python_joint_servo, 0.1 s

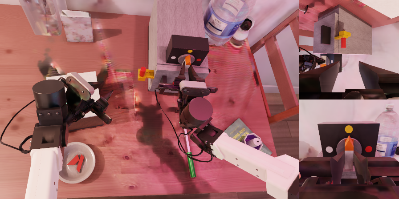R joints 40 119 81 40 45 0, 515 -27 238, 100 -8 -1, -8 -100 -1, 14. L joints 4 90 68 -12 42 25, 439 214 232, 65 -63 -43, 70 72 -1, 36. Camera 147 201 847, 38 -16 -91, -6 -99 15
right.servo_j([0.694, 2.085, 1.411, 0.692, 0.780, -0.002])
right.gripper.move(0.014)
left.servo_j([0.067, 1.564, 1.180, -0.205, 0.742, 0.430])
left.gripper.move(0.036)

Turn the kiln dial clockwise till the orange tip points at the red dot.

right.servo_j([0.686, 2.079, 1.402, 0.701, 0.762, 0.449])
right.gripper.move(0.000)
